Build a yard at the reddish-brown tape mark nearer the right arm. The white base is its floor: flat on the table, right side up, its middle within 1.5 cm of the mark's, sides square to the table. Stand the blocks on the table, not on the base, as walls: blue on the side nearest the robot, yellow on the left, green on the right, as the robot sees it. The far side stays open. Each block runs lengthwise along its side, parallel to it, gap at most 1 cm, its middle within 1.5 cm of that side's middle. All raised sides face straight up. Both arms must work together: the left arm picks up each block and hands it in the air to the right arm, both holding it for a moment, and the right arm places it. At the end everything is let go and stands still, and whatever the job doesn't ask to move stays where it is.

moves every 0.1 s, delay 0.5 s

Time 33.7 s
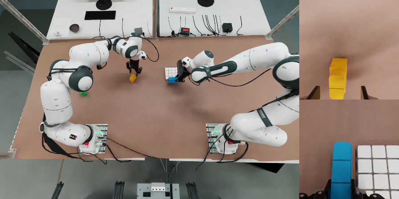C572 R555747374458591498501503600031e649614316 L461746388484595472589502454065e408629321

R499501506
R499501504
R499500502
hold
hold
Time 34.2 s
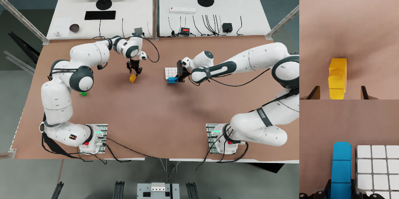C572 R555748375458591499500502600031e649615317 L461746388482594472587501451065e408629321

hold
hold
R500501500 L498502500
R499503500 L496504502
R499506501 L495510504
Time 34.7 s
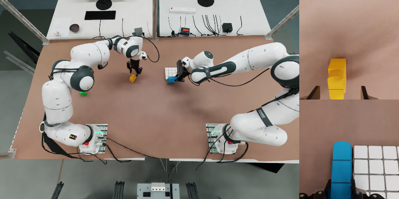C572 R555748376458591500500500600031e648615317 L462746388483594471586500449065e408631322

R498508501 L494516505
R498511502 L496522506
R498513502 L498526507501499500500
R499514501 L500527507
R500513500 L500525507
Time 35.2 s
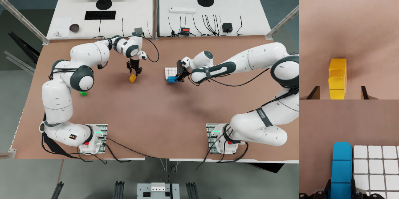C572 R555749376458591500501500600031e648616317 L461747388483594470586500450065e408631322

R500511500 L499522506
R500508500 L498517506503500501500
R501507500 L497514506503500501500
R501506499 L497512505504500501500
R501506499 L497512505504500501500
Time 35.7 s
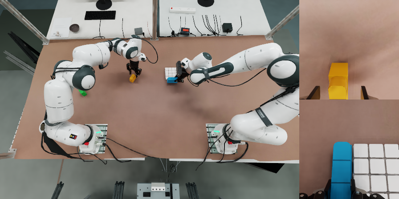C572 R554752377458591500501500600032e647618319 L460753387483593468587498450065e408634324

R501506499 L496513504504500501500
R501504499 L496511503503500501500
R501503499 L496509503503500501500
R501502499 L496507504503500501500
R501501499 L496505504504500501500
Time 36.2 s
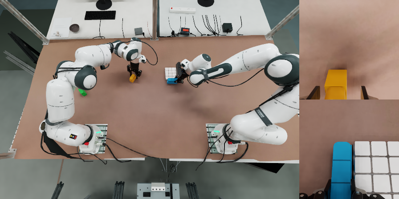C572 R555756376458591500501500600032e647619321 L460758387484593467587498450065e408637326

R501501499 L496504505504500501500
R501501499 L496504505504500501500
R501501499 L496504502503500501500
R501501499 L497502499
R501501499 L498500498
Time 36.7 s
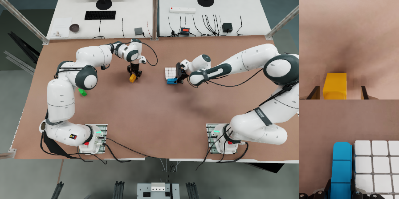C572 R555757376458591500501500600032e647620322 L460760387484593467587498450065e408638326

R501501499 L499498498
R501501499 L499496499
R501501499 L499495499
R501501499 L498496499
R501501499 L498497499
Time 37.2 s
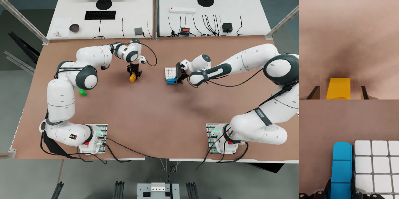C572 R555757376458591500501500600032e647620322 L459762388484594470587499450065e408638326

R501501499
R501501499
R501501499
R501501499
R501501499
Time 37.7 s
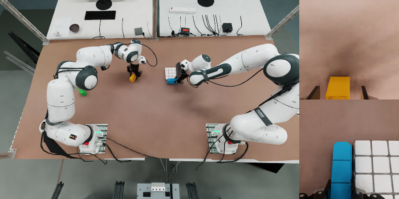C572 R555757376458591500501500600032e647620322 L459761388483594470587500450065e409637325

R501501499500500500540 L501501501500499500460
R501501499500500500540 L501501501500499500460
R501501499500500500540 L501501501500500500460
R500500500500500500533 L501501501500500500460
R498497501501499501521 L501501501500500500468
R498496501501499500507 L501501501500500500468
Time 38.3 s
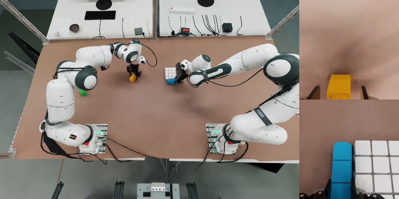C572 R555757376458591500501500600032e647620322 L459761388483594470587500450064e409636325

R498496501 L501501501500500500468
R498497500
R499497501
R499497501
R500497501
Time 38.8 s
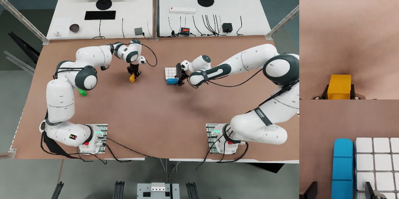C572 R555758376458591500501500600075e647620322 L459761388483594470587500451032e409636325

R500497501
R501498502
R502490501 L501497501
R503483499 L501494500
R505470497499501500500 L500487500
R508460494 L500481499
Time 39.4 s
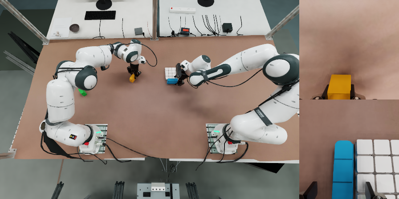C572 R555757376458591500501500600076e646620322 L459761388483594470587500451032e409636325

R506455491498506498500 L499472497
R503455488498510498500 L498466494
R491462485498514497500 L497464492498496500490
R481468483498515497500 L496465489498492500490
R473475484498516497500 L497470487497487500490
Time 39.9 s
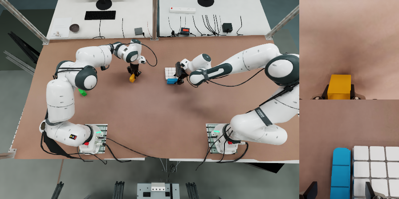C572 R553752377456590501500498600076e647618320 L459761388483594471587500451032e409636325

R467479487498516497500 L497475485496484499490
R463482491499517498500 L498478483496483498490
R461484497499517498500 L497479483496482498490
R460484500500517499500 L497479483496482498490
R459485502500517500500 L498478483496482498490
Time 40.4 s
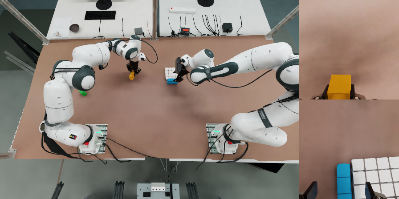C572 R548737375456590505510499600076e646610311 L459752390483595473589503454032e408632323

R459486502500517500500 L498477484496482497490
R459488502500517500500 L498477484496482497490
R459490503500516499500 L497477484497481498490
R458492503500516499500 L497478484497481498490
R459494503500515499500 L497478484497481498490
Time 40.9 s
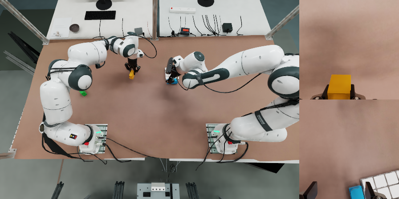C572 R532732370459591511526500597076e632606305 L459747390489595470596503473032e406629322

R459496502499515499500 L498479484498482497490
R459499502499515498500 L498480485498482497490
R457502503498515498500 L498480485499481497490
R455505504498515498500 L497481483499481497490
R454507505498515499500 L496482482499481497490
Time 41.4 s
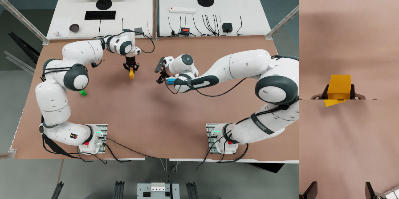C572 R514727369461590519543500590076e619607301 L458742389496594467600503494032e403625320

R454509506498515499500 L495487480499481497490
R454510506499515498500 L495491479499481497490
R453509506499515498500 L495497479499481497490
R452509506499515498500 L495500479498481497490
R454509507500514498500 L496501480498482497490
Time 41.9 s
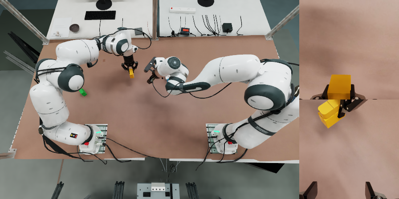C572 R498721366464590526558500581076e609609297 L458737387503594467599502516032e400620316

R460510508500513498500 L496500482499484497490
R466511509500512498500 L497499485499486497490
R478512510500509498500 L498496487499490498490
R483512510500507497500 L498495488499491498490
R486512510501506497500 L499494489499492497490
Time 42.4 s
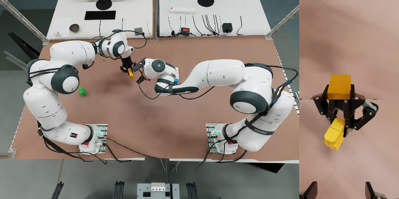C572 R481719364469590530571501571076e598615296 L457737383510594469593502537032e398615312

R488512508501506497500 L500494489499492497490
R488512507501506498500 L499494489499493497490
R489513506500505498500 L499494489500493497490
R490513506500505497500 L499494490500494497490
R491513506500505497500 L499494490500494497490
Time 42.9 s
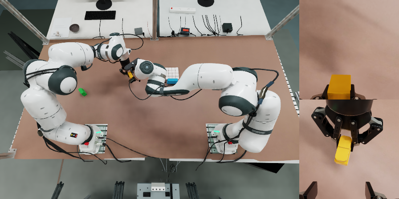C572 R470718364472590532577502563076e590621295 L456739381514594470588502548032e397614310

R491513506500505497500 L499494490499494497490
R493514506501504498500 L499493490499495497490
R496515506501503498500 L499493491499496497490
R500515506500503498500 L500492492499496497490
R501515506500503497500 L500492493499496497490
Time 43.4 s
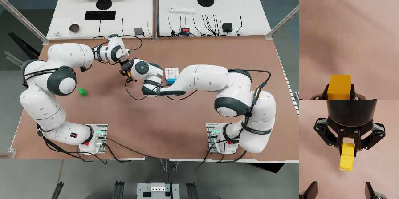C572 R465717364473590533580502560076e587625295 L456740380516595472585502553032e397613310

R502514506500503497500 L500492493499497497490
R502514506500503498500 L500492493499497497490
R500512504 L499492494
R499509503 L499494495
R499504501 L499497497
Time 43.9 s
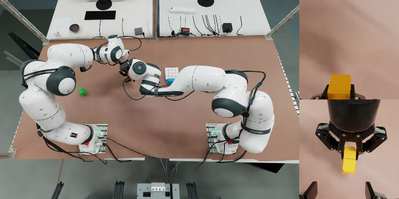C572 R463717364473590534581502559076e585627295 L455741379516595472584502555032e397612309

hold
R501498500
R502497500 L501502501
R502498500 L501502502
R503499499 L501502502
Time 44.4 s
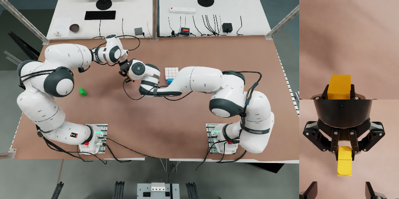C572 R463721365476591534582500557076e584629296 L455739377519594471582501558032e396611307

R503499499 L501502502
R503499499 L501502502
R503499499 L501502502
R502499499 L502502502
R502499499 L502502502
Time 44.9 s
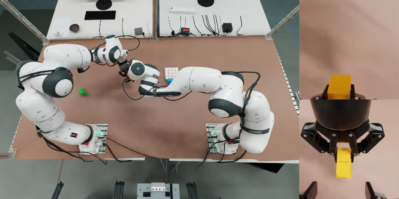C572 R463721366476591535582500557076e583630296 L455738377519594472582500557032e396610306

R501505501500500499489 L502502502
R499510504500500499489 L502501502
R496519508500500500490 L502501502
R492525510 L502500502
R489528511 L502499502
R485526512
R483522512
R482518512
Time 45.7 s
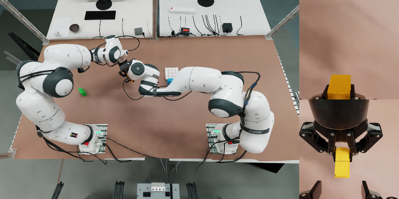C572 R463722366477591535583499556065e583630296 L455739377519594471582500557032e396610307

R483514511501499503500
R484513510501499503500
R485512509501499502500
R486512509
R487511508
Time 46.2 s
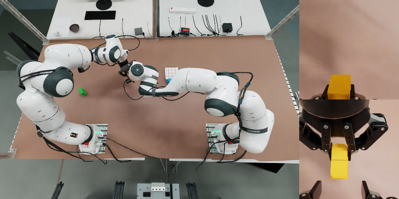C572 R464729368479592534583498556065e581634297 L455739378520594472582500557032e396611307

R488509507
R490507506
R491506505
R491505504
R492505504
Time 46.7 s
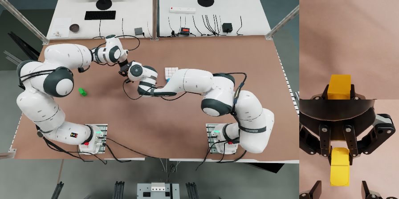C572 R462733370479591535583499555065e579638299 L455739378520594472582500557032e396611307

R492505504
R494504502
R495502501
R497500500
hold
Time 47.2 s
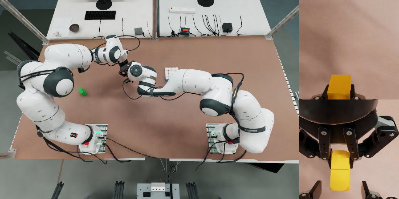C572 R461734371478591535583499555065e579640299 L455739378520594471582500557032e396611307

R501498500
R501498500
R502499500
R502499499
R502499499
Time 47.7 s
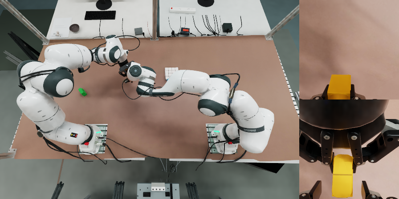C572 R459735372477591535583499556065e578643299 L455739377520594471582500557032e396611307

R502499499
R502499499
R502499499
R502499499499500500460
R502499499499500500460
R502499499499500500460
R502499499499500500460
R501500498499500501469
R501500497499500501469
R501500497499500501469
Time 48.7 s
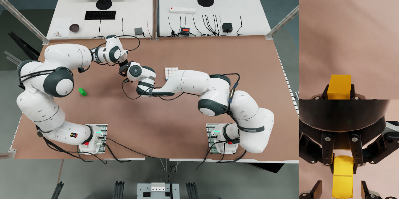C572 R459735372477591535583499556054e578643299 L455739377520594471582500557032e396611307

R500500497
R500500498
R500500498
hold
hold
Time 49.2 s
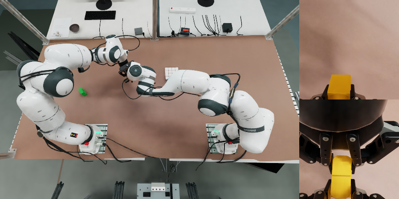C572 R459735372477591535583499556032e578643300 L455739377519594471582500557032e396611307

hold
hold
hold
hold
hold
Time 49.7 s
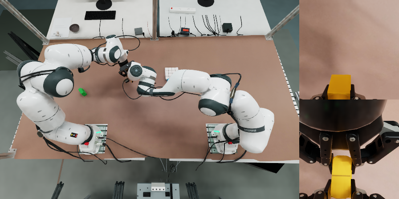C572 R459735372476591535582499557032e578642300 L456739377519594471582501557032e396611307

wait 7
L499500501501500500533
L499500501501500500533
L499500501501500500533
L499500500500500500525
R503500505 L499501497500501500511
R504500507 L499501497
R504500507 L499501497
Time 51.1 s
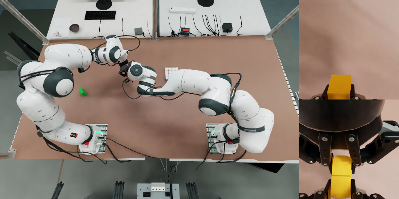C572 R459735372476591534583501556032e578642300 L456739377520594471582500557036e396611307

R503500506 L499501497
R502500504 L499501497
R501500503 L499501497
L499501497
L500500497
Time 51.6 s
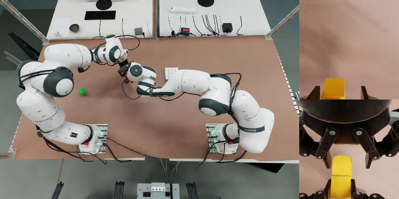C572 R458735370475591533583502556032e578642300 L455739378520594472582499557065e396611307

R501500499 L498492500
R502500497 L497484503
R506500491 L494470507
R509500486 L491460510
R516499482501501499490 L480458509
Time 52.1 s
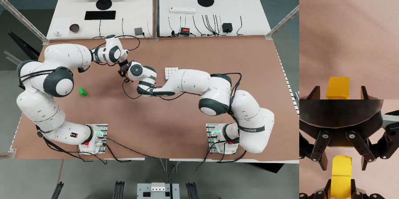C572 R459735372476591534583501556032e578642300 L455739378520594472582500557065e396610307

R521497481502503500490 L470461508499499501500
R528496487502505501490 L461473502
R533495493501507501490 L455483497
R536495500501508502490 L452492492
R537495504501508502490 L450497488
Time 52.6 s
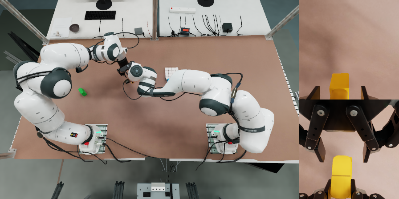C572 R460735369477591533582500557032e579640299 L454732379520594473582499557065e395609304

R536496507501508502490 L451498485499499501500
R534496507501508502490 L451498484
R532496508501508502490 L452498484
R531496509501508502490 L453499484
R530496509501508503490 L453500485500499500500
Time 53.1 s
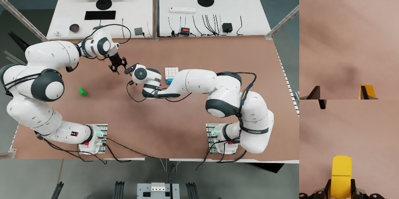C572 R470735367480591535585499552032e582631296 L440724380520594473582499557065e390604299

R530496510501508503490 L453501485
R529496511501508503490 L453502486
R529496511501508502490 L453502487
R528495511501507502490 L453503488501499501500
R527495511501507503490 L453503488
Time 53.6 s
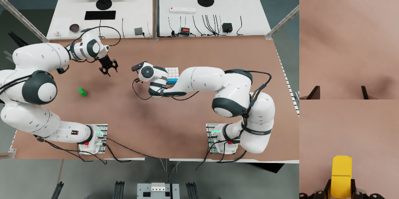C572 R483734371484591537590498543032e587624295 L422725376520594472581500558065e386601293

R527495511501507503490 L453504489
R527496512501507503490 L452505489
R527496512501508503490 L451505489501500502500
R527497512501508503490 L451505489
R526497512501507503490 L451505489
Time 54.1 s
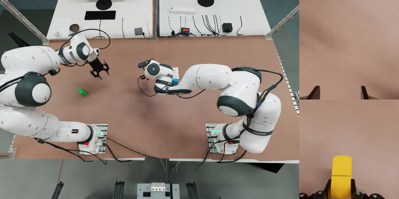C572 R495734377488591539594497534032e591620295 L405726371522593471580500559065e382599289

R526497512501507503490 L451506489501499502500
R526498512502507503490 L451506489
R525498512502507502490 L451506489
R525499512502507502490 L451506490
R524500512501507503490 L451506490
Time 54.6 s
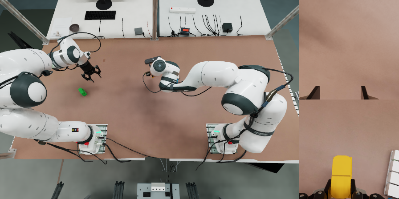C572 R507733382492591540597498525032e595617295 L388729366522593471580500560065e379598286

R524502513501507503490 L451507490
R524504513501507503490 L451509490501500502500
R522510512502507503490 L451511490
R519514510502507503490 L451513491
R510511506502505503490 L464511495
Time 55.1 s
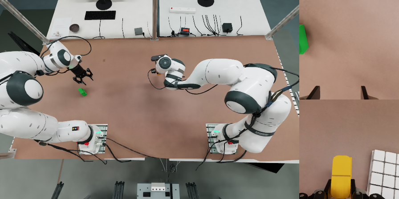C572 R518734388496591541599497516032e598615296 L371732361523593472579499561065e375598286

R501515503501504502490 L467514497
R495518502502504502490 L470516498500500503500
R492520502502504502490 L470517498
R491518503502503502490 L475515499
R490517504502502502490 L481516500
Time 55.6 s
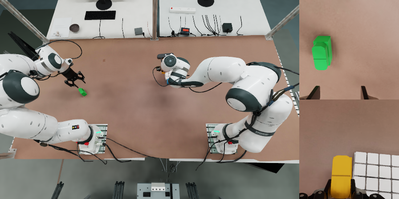C572 R529737393499591541600498507032e600614297 L354734356523593473578498562065e372598285

R489515505503501502490 L486517502
R488513506503501502490 L489518503
R488512506503501502490 L490518503
R487512506503501502490 L491518503
R487511506503500502490 L491517503
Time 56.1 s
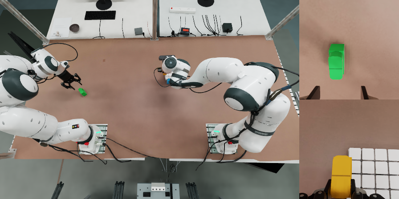C572 R532742392501592540600498501032e599615298 L347738354523594474577498563065e370599287

R487511507503500502490 L491516503
R487510507503500502490 L492515503
R487508507503500502490 L492511504
R487506507503500502490 L493509504
R486505507503500502490 L493506504
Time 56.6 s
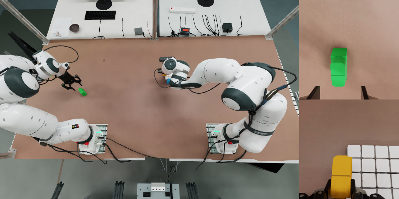C572 R532746392502592540600498500032e598617298 L345742354523594474578499563065e369600289

R486504507503500501490 L493505504
R488504506 L493505504
R492504504 L493505504
R496502503 L494505504
L495504503
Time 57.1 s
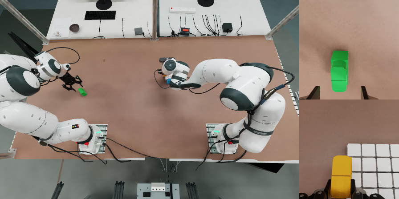C572 R532747392502592540600499499032e597618299 L345745353522594473578499563065e368601291

R502499501 L496502503
R502498500 L497500503
R502498499 L498499503
R501498498
R501498498
